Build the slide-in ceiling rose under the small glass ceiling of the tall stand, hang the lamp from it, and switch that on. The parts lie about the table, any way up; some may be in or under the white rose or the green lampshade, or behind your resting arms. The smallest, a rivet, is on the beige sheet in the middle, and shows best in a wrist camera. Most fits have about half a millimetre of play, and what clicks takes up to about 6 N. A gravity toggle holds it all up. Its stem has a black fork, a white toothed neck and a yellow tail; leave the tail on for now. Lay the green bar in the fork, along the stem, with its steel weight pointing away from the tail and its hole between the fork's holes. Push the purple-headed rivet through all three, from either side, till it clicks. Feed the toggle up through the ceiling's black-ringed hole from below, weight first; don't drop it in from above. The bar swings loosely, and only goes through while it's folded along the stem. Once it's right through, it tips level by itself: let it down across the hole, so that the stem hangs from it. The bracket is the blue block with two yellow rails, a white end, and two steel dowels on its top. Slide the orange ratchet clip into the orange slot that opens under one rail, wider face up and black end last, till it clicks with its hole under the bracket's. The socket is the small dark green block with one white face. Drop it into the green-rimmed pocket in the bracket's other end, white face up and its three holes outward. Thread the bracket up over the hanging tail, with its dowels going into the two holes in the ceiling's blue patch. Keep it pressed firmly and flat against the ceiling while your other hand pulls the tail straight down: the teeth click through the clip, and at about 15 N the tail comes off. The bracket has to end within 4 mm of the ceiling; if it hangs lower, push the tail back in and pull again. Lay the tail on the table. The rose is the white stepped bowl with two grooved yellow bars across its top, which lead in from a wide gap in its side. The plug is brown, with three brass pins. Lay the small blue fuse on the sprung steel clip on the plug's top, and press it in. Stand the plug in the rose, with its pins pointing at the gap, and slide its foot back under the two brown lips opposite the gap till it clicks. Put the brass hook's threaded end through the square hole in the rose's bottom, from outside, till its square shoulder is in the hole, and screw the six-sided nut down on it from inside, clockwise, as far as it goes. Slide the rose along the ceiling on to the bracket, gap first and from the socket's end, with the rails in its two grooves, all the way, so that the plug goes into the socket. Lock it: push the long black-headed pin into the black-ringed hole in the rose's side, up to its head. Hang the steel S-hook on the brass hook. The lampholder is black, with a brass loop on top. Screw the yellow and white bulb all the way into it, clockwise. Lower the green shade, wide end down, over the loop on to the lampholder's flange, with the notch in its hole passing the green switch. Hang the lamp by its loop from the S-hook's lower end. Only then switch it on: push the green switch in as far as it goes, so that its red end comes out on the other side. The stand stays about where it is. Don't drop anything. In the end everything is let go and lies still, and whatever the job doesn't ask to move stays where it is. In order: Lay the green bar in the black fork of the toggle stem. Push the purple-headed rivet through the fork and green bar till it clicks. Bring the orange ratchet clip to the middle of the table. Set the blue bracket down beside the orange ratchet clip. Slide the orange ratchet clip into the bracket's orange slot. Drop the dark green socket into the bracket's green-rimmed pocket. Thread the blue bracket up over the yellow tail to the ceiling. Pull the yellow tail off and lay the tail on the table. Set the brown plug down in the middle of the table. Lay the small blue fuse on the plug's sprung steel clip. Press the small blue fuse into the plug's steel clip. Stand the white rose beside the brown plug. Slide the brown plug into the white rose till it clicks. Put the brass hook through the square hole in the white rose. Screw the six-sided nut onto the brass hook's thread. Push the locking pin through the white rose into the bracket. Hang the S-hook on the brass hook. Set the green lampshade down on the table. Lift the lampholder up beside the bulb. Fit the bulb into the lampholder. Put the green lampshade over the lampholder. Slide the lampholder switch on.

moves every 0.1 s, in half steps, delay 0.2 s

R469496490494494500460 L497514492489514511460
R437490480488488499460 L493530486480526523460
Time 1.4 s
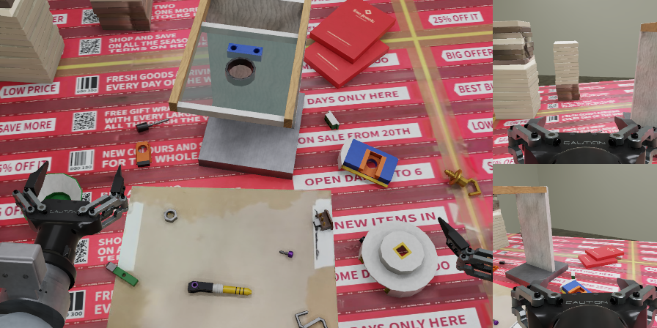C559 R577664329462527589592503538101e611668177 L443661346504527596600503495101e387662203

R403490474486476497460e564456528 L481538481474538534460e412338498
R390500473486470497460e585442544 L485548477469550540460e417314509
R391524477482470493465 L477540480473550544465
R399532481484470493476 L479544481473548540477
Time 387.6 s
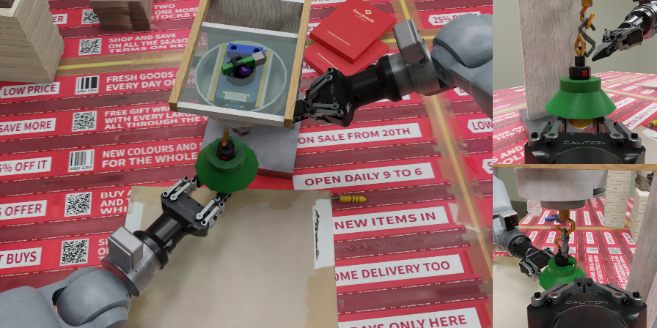C559 R511670369409542494493500600000e605605295 L493690362559512580580502440036e387633256

L498504502
hold
hold
hold
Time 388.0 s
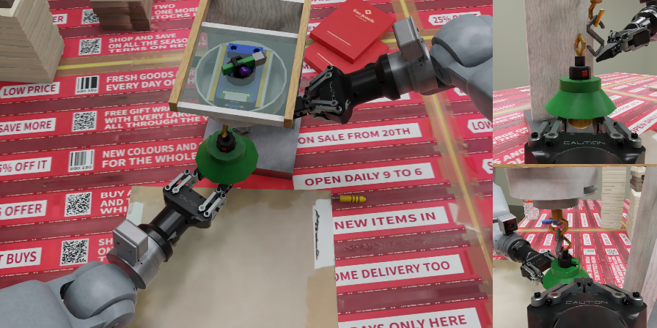C559 R510671370409542494493500600000e604606296 L494690363559511580581502441036e388635258

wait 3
L504502500
L508500501500498500490
L512500497
L516498495
L518502495
L516502495
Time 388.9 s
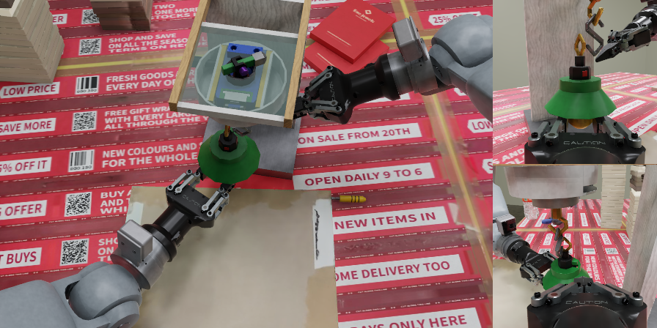C559 R510671370409542494493500600000e604606296 L495690363558512581581502442036e389635259

L514506495
L512506495
L514508495
L512508497e504516498
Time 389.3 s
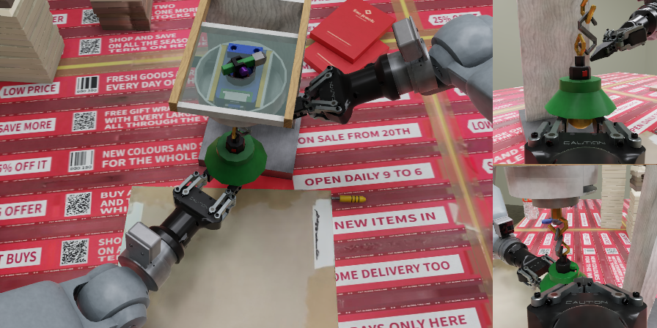C559 R510671370409542494493500600000e604606296 L498691363558511581581501442036e390636260

L510510497e504518496
L506510498
L504510500
L500512500
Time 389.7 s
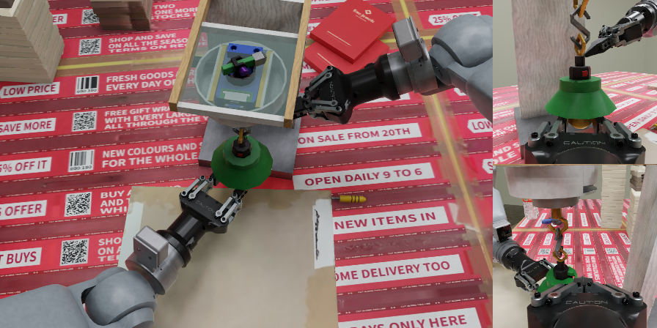C559 R510671370409542494493500600000e604606296 L500693362558512581581501441036e391639260

L498508500
L498504500
hold
hold
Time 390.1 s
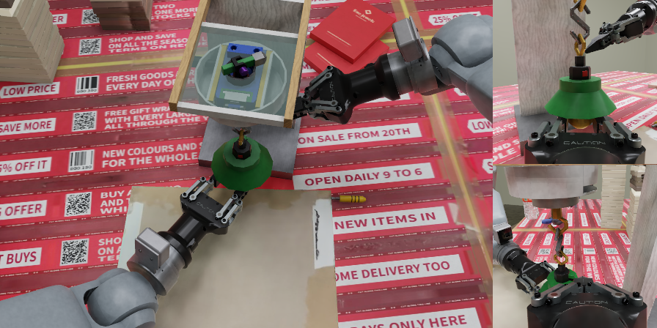C559 R510671370409542494493500600000e604606296 L500694362558511581581501442036e392640260

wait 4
L500502498500500502514
L500502498500500502510
L500502498500500500507
hold
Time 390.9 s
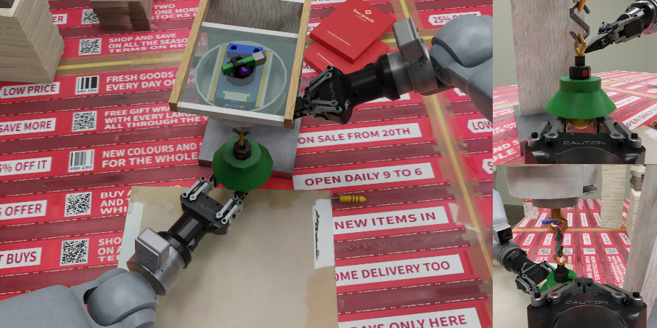C559 R510671370409542494493500600000e604606296 L500694362558511581581502441040e392640260

hold
hold
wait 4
R488508497 L500500500498500500475
R478518495 L500500500498498500475
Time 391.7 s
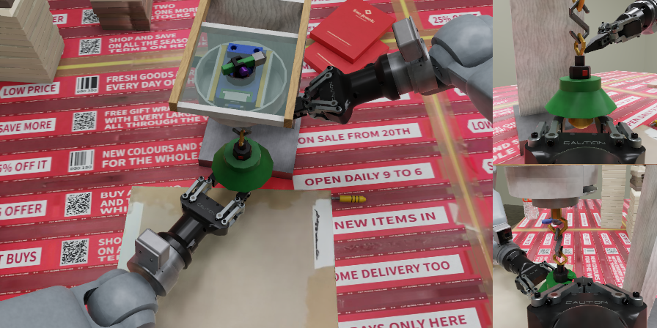C559 R510671370409542494493500600000e604606296 L500694362558511581581502441044e392640260

R469524490 L500498502500498500482
R469526488498498500500 L502496500500500500485
R469526488498496498500 L504496500500500498485
R471526490 L502496500500498498485
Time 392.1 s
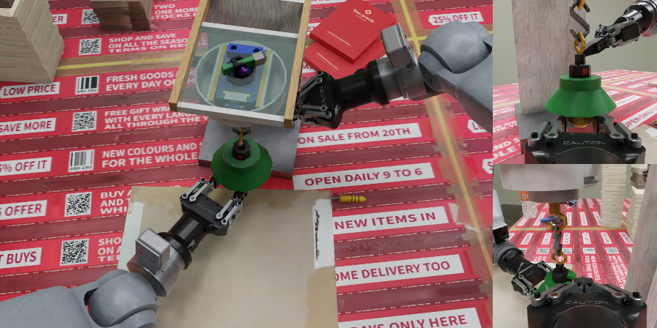C559 R506675369409542494494500600000e602607297 L500695362557512581581502442036e392640260

R480518497 L502496500
R490512497 L502496500
R494506498 L504496500
R498502498 L502496500
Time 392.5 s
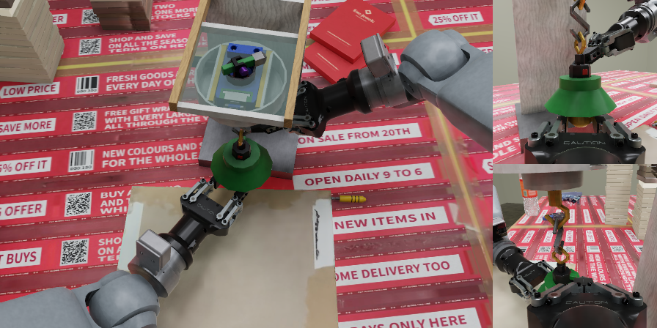C559 R501678368410543493492501600000e600609298 L500695362557512581582501443036e392640260

L502496500
L502496500
L502496500
L502496500
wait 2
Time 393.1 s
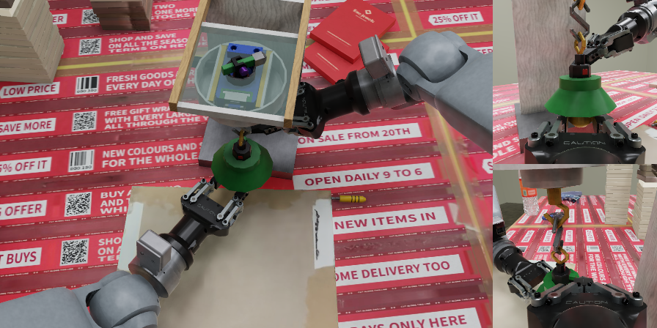C559 R501678368410543493492501600000e600609298 L500695362557512581582501443036e392640260

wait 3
R498500494
R497500488
R497500484
R497498486
R497498488
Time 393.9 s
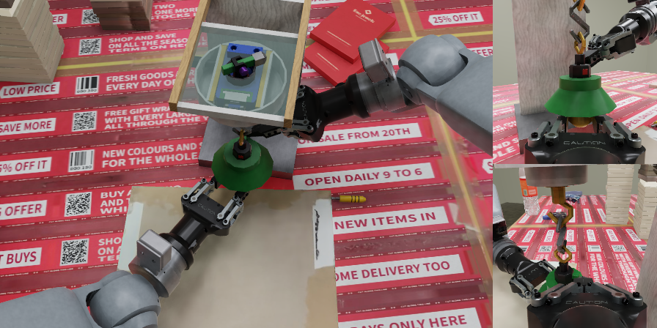C559 R501679366410543493492501600000e601608298 L500694362557512581582501443036e392640260

R495500484
R495500482
R495500482
R495500488
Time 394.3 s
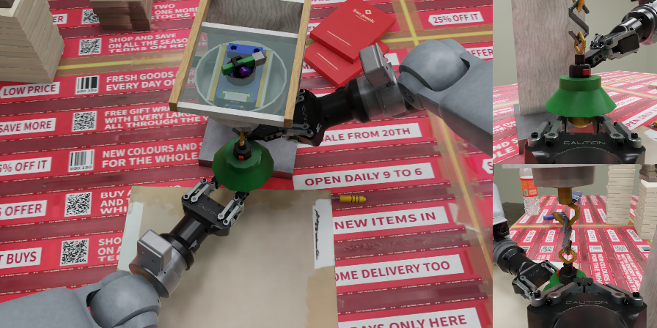C559 R501679365410543493493500600000e602607297 L500694362557512581582501443036e392640260

R497500492
R496500494
R496500494
R498500496
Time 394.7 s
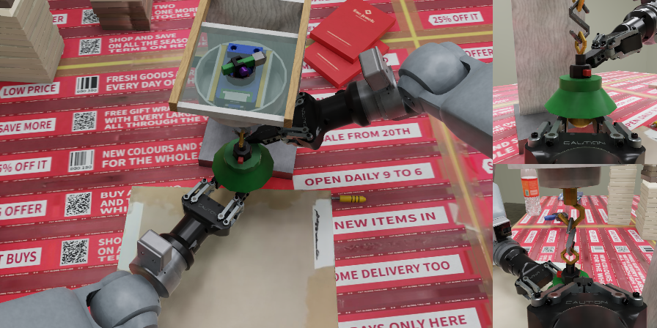C559 R500679363410543493493500600000e603607296 L500694362557512581582501443036e392640260

R498500496
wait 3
R498500494
R499500492
R498502494
R498502496
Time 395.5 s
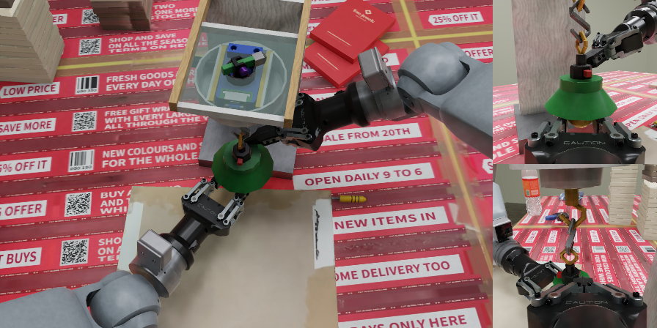C559 R500678363410543493493501600000e603607296 L500694362557512581582501443036e392640260

R500502502
R502502506
R503502514
R503502520
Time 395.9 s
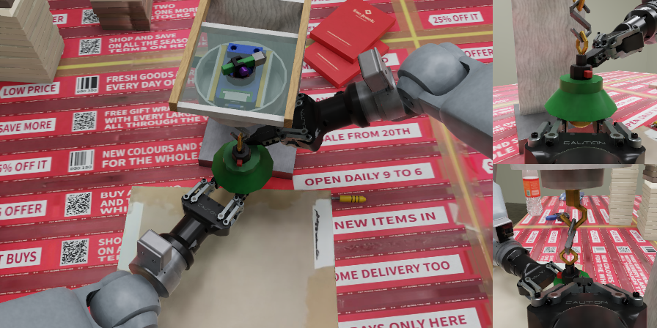C559 R500678362410543493492501600000e603607296 L500694362557512581582501443036e392640260

R504500528
R508498533
R506500526
R505500516
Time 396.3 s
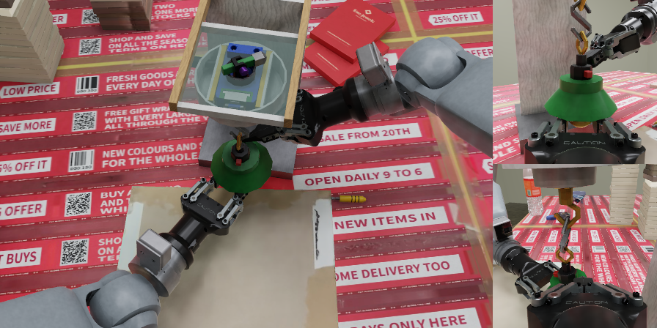C559 R500679366410543491491501600000e601608298 L500694362557512582582501443036e392640260

R502498506
R502498506
R502498506
R502498506
R502498506
R502498506
R500498504
hold
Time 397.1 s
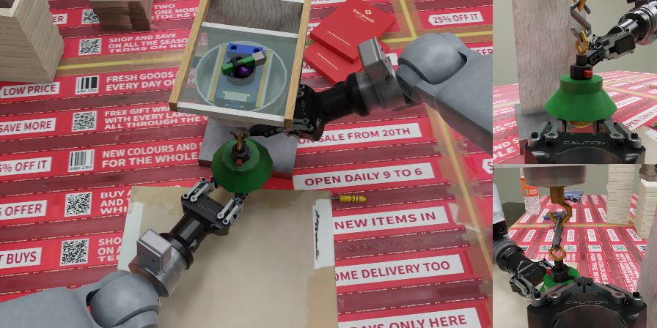C559 R501679367410543492492501600000e600609298 L500694362557512582582501443036e392640260

hold
hold
R506498506500500500540 L500500500500500500515
R511496509500500500540 L500500500500500500515
R523490514500500500533 L500502500500500500512
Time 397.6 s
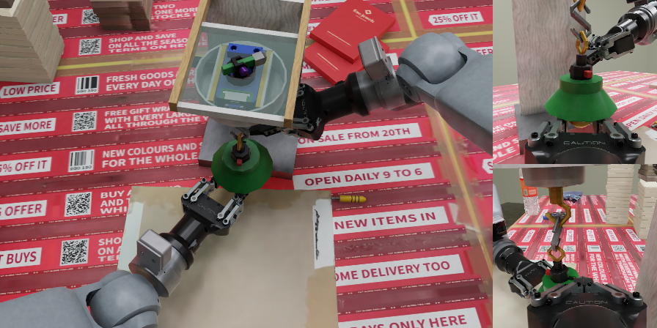C559 R501679367410543492492501600003e600609298 L500694362557511581582501443036e392640260

R531486514500500500513 L498502500
R543482521 L496502496
R549480523 L492502493
R550476525 L483500477
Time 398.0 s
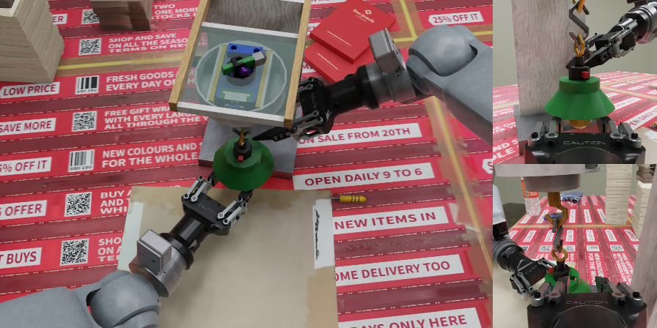C559 R507676370410543491491501600040e600609298 L500694362557511581582501443049e391640259

R551476523 L474500464
R539482519 L467502454
R527488516 L465500450e465496446
R513492509 L467500450e468498444
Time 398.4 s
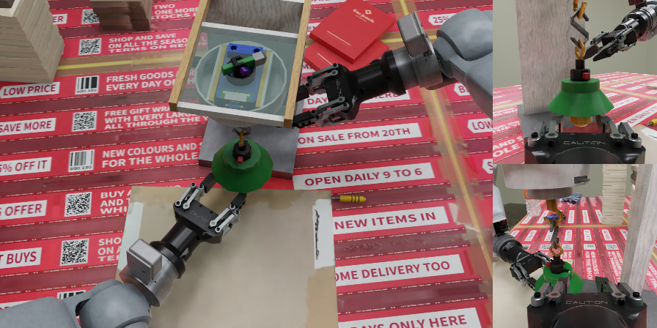C559 R515673373410543492491501600040e601609298 L497693357557511581582501443049e388639256

R508496507 L471498456
L486496475
L495502490
L500504496
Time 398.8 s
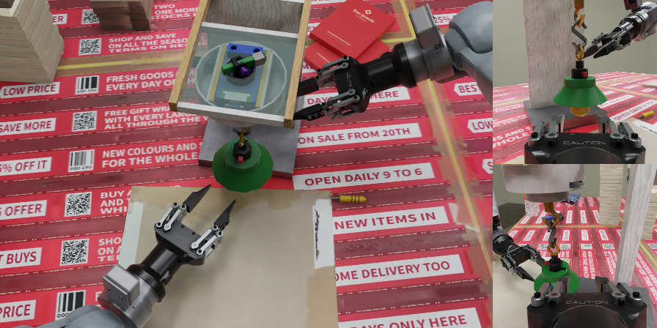C559 R518671375410543492492501600040e601609298 L490692348557511582582501443049e383637247

L498506498
L498506498
L498506498
L498506498
L498506498
L498504500
hold
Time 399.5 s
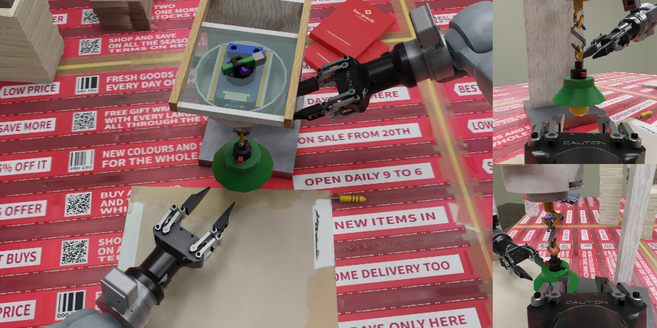C559 R518671375410543492492501600040e601609298 L490692348557511581582501443049e382637246

hold
hold
hold
hold
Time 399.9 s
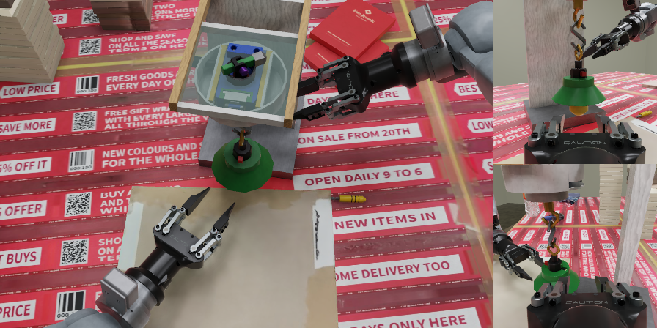C559 R518671375410543492492501600040e601609298 L490692347557511581582501443049e382637246

hold
hold
hold
hold
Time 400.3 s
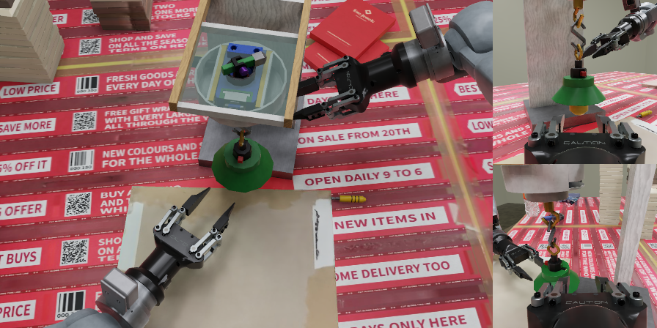C559 R518671375410543492492501600040e601609298 L490692347557511581582501443049e382637246

hold
hold
hold
hold
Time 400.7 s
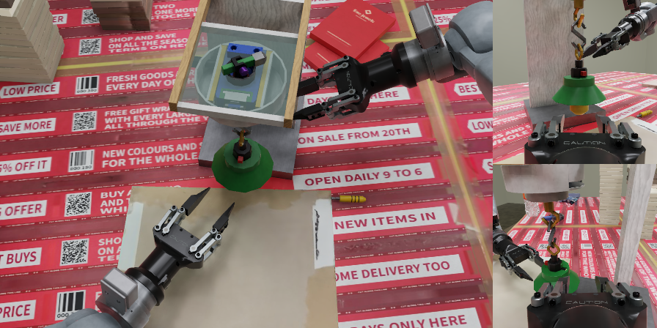C559 R518671375410543492492501600040e601609298 L490692348557511581582501443049e382637246

done
